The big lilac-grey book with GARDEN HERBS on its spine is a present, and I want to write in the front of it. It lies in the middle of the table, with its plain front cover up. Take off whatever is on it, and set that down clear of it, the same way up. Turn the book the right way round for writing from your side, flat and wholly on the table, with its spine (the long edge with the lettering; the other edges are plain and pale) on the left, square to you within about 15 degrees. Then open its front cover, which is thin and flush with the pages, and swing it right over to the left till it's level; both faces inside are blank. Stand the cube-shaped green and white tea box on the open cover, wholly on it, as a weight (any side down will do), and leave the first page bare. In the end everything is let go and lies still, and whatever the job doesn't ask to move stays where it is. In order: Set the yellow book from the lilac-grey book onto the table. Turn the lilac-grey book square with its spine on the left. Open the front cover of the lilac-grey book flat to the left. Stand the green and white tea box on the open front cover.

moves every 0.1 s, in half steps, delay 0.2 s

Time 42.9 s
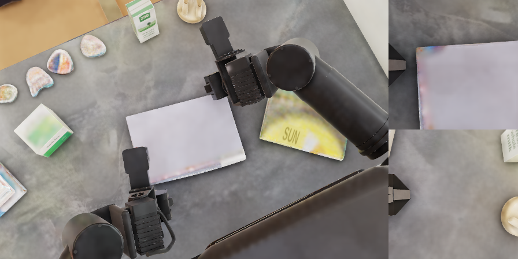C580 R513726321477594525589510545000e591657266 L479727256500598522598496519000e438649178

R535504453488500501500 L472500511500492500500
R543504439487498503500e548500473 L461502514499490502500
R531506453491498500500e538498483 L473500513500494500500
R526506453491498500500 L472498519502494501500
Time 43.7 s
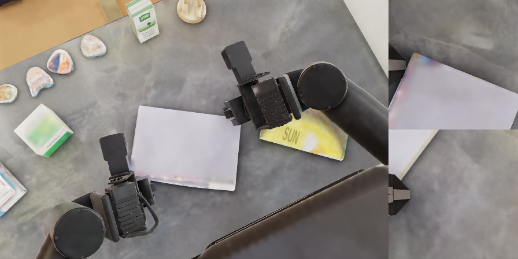C580 R523726304474596513588517544000e603657257 L469727262497598522596497527000e437649181

R512502419485496512500 L475498541503490499500
R509502421483496511500 L478496547502490496500
R501500424481496511500 L487496552504488497500
R498502425479496510500 L492496555507490499500
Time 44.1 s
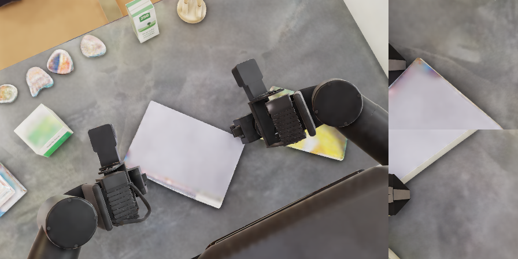C580 R525727292467594506586527544000e610656251 L465727267496598521595497533000e438650184

R490500427477496506500 L502496557511490497500
R488500431474494502500e482508482 L509496561512490495500
R486502448479496503500 L511496548509492496500
R486502466486498502500 L509496536506494496500
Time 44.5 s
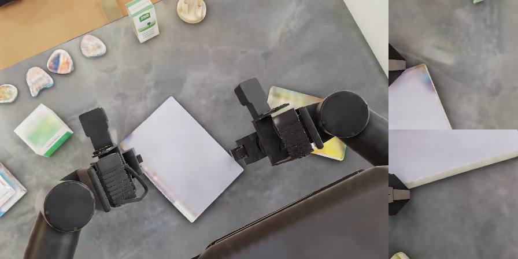C580 R525727278463592490583538542000e612656247 L463727277495597526592494539000e440651189

R501490494488496510500 L487480507
R512478513488494519500 L467460485
R520484523495498511500 L464468482502500501500
R506488519495498509500 L464468482504496505540e490492468
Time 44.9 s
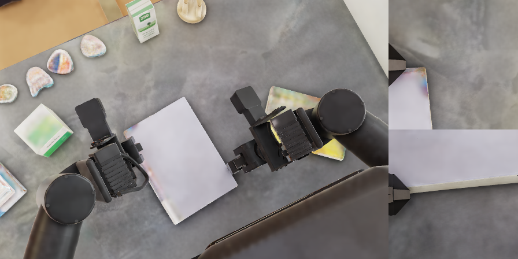C580 R523725272458588478579547539000e610656247 L462724281496596529590491542000e441652190

R491484509490496515500e513488536 L464456477504494505540e490490461
R489482517491496518500e514486543 L455448473504492506540
R496492512495496509500 L472470481502496505540
R491496504495496509500 L472470484503496504540
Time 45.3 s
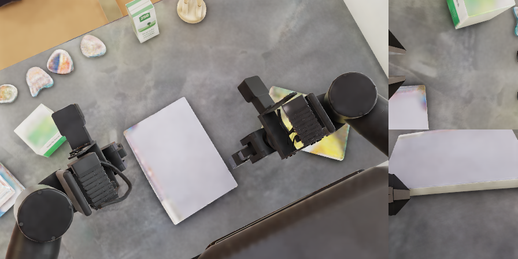C580 R523722275450582472573557538000e613654253 L454715277492595531589492545035e437649184

R482494500492496516500 L465458480504494505540
R480496503491496518500 L452448475505492507538
R489498503495496511500e502490530 L472468481503494504525
R487500503494496508540e502490532 L471468483504494506512
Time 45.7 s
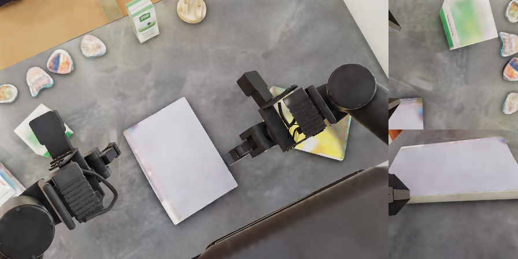C580 R520720276443575467565566536000e613653257 L447707274487593534587494549088e433645178

R481502502491494513540 L463456479504494506500
R475504501491494518540 L455448475505492507500
R484502501495496511537 L471468483504494505500
R493500501499500502524 L473470482503496504500
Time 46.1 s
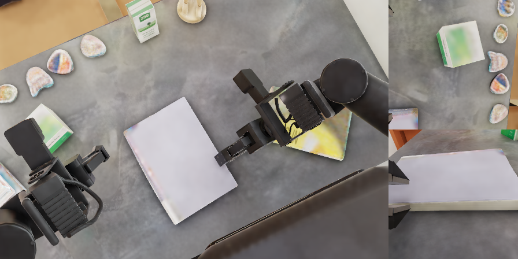C580 R517720276437567461557574534034e612652263 L439699270482592536585496553107e430640172

R497498501500500500513 L464458477504494505500
L455450477505492507500
R496498498 L472468481502496505500
Re507494508 L477476484500496504500
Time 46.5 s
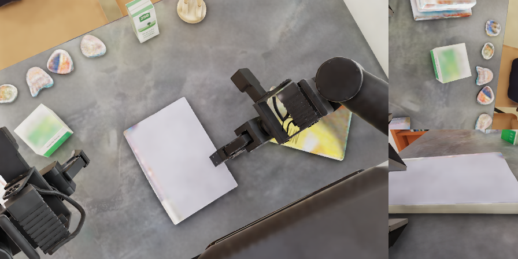C580 R516721276436565460556576534064e611652264 L432690266477589538583497556107e426634166

Re508492511 L478476486501496503500
R504502502 L480476487503496504500
L483480489
L489486490502498501500
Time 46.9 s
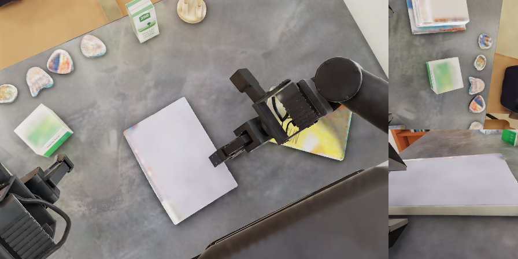C580 R516721276436565459555576534064e612651265 L427684264473588539581499559107e424629162

L489488495
L494490495500498500500e492482494
L493492496e489482495
L494494495501500503500
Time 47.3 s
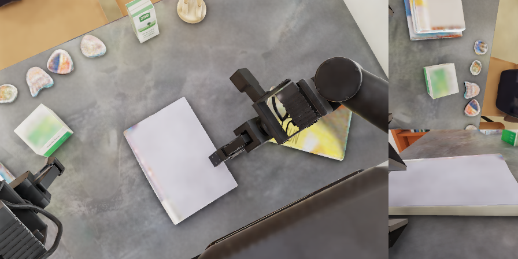C580 R515721276436565459555576534064e612651266 L424681262471587539580500560107e423626160

L496494495
L496494495500498500500
L496494498
L498496499
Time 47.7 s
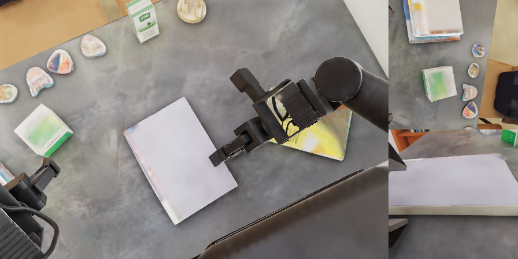C580 R516721276436565459555576534064e612651266 L423680261470587539579500561107e422624159

Le495490497
Le495490497
hold
L503502499
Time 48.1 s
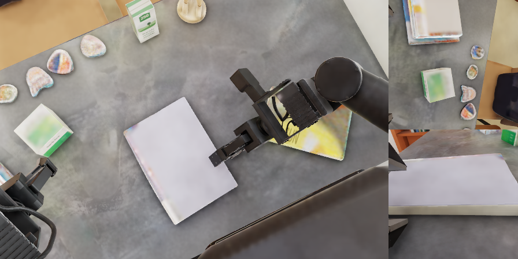C580 R516721276436565459555576534064e612651266 L422679261469587539579500562107e422623159

L503502499
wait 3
R489502490498502504500
R480504483497502505500
R476500477496500507500
R477494479496500507500
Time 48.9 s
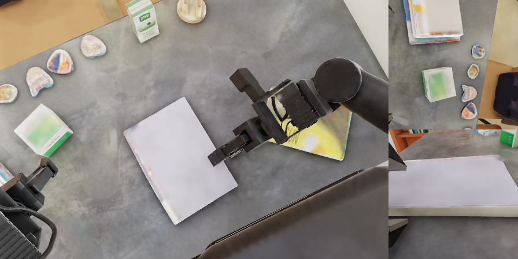C580 R514721276434564460554577533064e612651265 L423679261470587539579500561107e422623159

R485490486
R490484488498500504500
R491480491
R490478493
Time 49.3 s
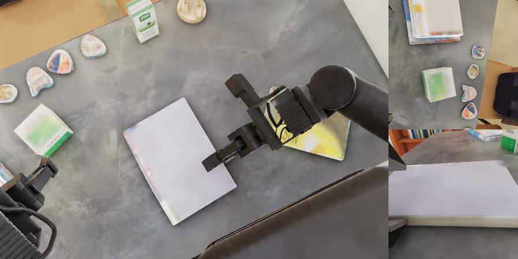C580 R511720273432561459552579531065e611652264 L423679261470587539579500561107e421623159

R491480495498500504500
R491480495
R490478493
R490478493498498504500
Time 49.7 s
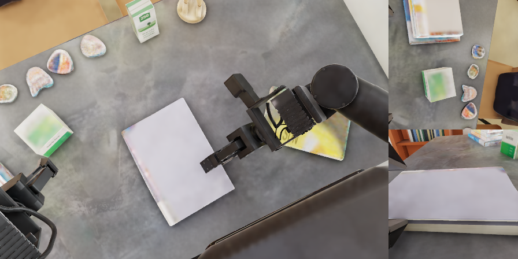C580 R510717272431560459551580530065e611652263 L423679261470587539579500561107e421622159

R490478493
R490478493
R491484495
R495492497
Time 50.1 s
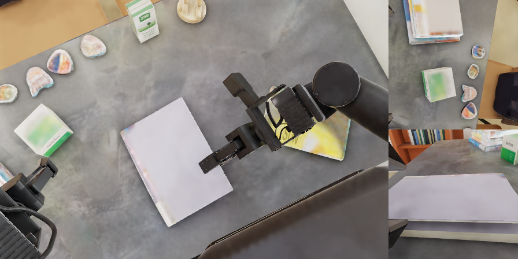C580 R509713272431559458550581530065e611652263 L423679261470587539579500561107e421622159

R496496498
R496496498
R496496498
R496496498
R496496498
R496496498
R498498499
hold
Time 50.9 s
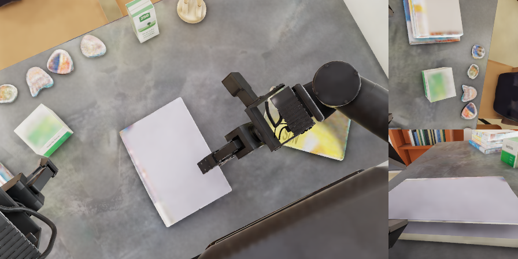C580 R509712271431558457550581530065e611653263 L423679261470587539579500561107e421622159

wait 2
R506512501500504500500
R513522502500508500500
R496518491500506500500
R478512482
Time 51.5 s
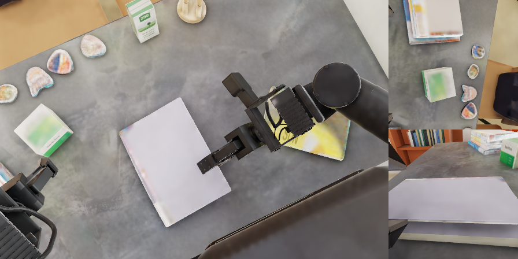C580 R509713271429557459549582529065e611653262 L423679261470587539579500561107e421622159

R468480479
R472456481
R465434480499500502500
R461426476498500504500
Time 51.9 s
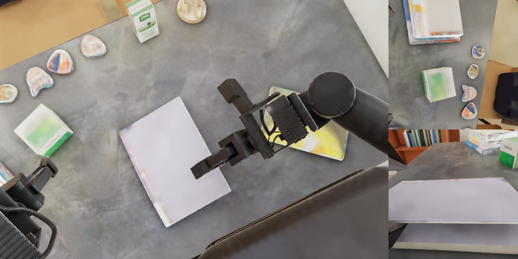C580 R504712268429558460550582528065e610654259 L423679261470587539579500561107e421622159

R448418469495500509500
R439418466494500512500
R425428457492500516500
R417436451491500518500
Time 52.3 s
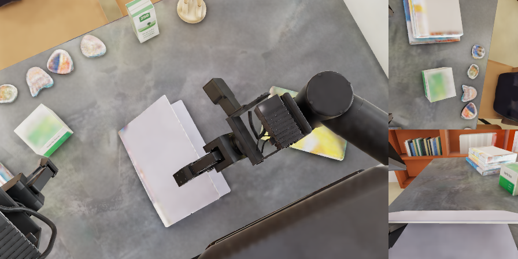C580 R493694262426552458546585525065e605657256 L423679261470587539579500561107e421622159

R423460454492498512500
R433482459495498506500
R437494466497500505500
R459498475
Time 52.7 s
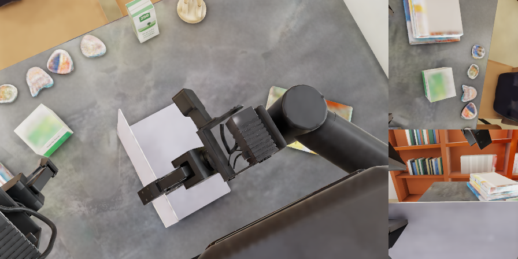C580 R479684254422543455538590521065e597659253 L423679261470587539579500561107e421622159

R461512476e480500512
R451528473e473500518
R447534464
R464522475
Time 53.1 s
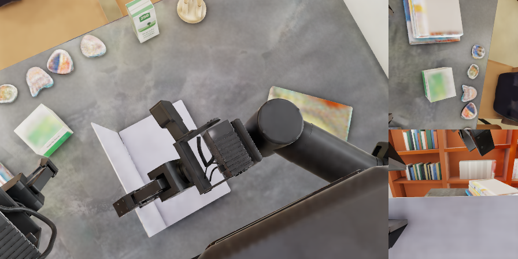C580 R468686248420541456535591520065e589661252 L423679261470587539579500561107e421622159

R472536481501500494500
R470556485505500491500e477496522
R464562477504500493500e472494528
R479572485505498489500
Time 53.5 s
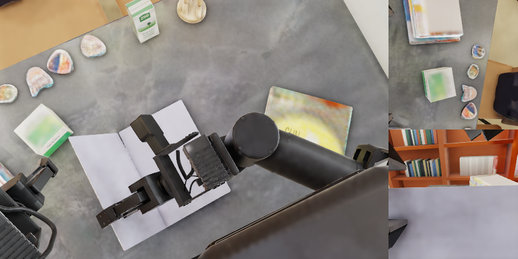C580 R461691244421542456537591521065e584661253 L423679261470587539579500561107e421622159

R489578490506498488500
R493560496505500489500
R501554498505500489500
R505560503506500488500e490494524
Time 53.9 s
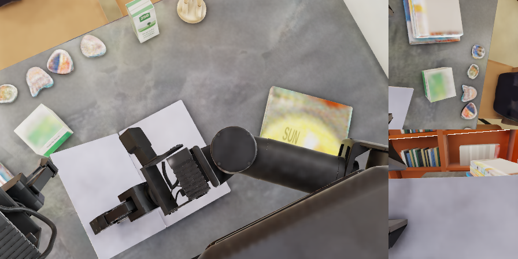C580 R456704241424549457542587524065e578660256 L423679261470587539579500561107e421622159

R511558505506500488500e494492529
R516554508508498488500
R512536506504500493500
R507522504
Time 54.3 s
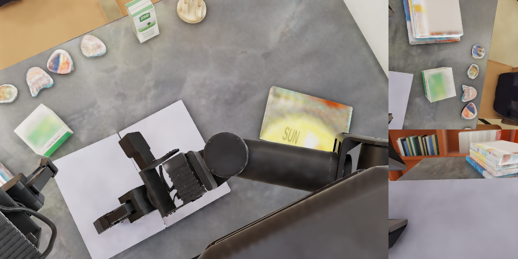C580 R456713241427555459548583527065e576659259 L423679261470587539579500561107e421622159

R528490523513508491500
R552468544523514485500e572502505
R562454550525518486500e583498504
R566456547528516485500
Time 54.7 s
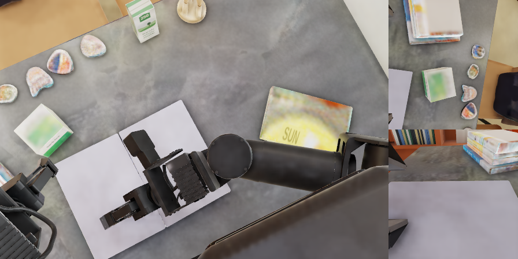C580 R460714245429562466554578531065e580659259 L423679261470587539579500561107e421622159

R565452544525516486500
R564454551525518486500
R564454551527518487500
R563454548527518487500
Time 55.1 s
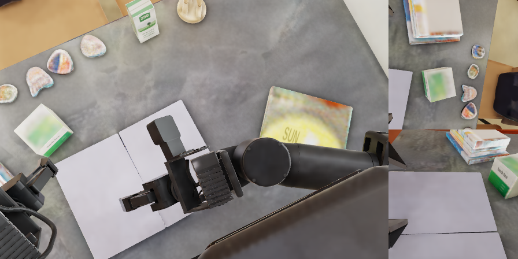C580 R473704255434574488566565537065e594659259 L423679261470587539579500561107e421622159

R563454548526518484500
R562452550526518484500
R561450551525518486500
R562452550525518486500e527494487
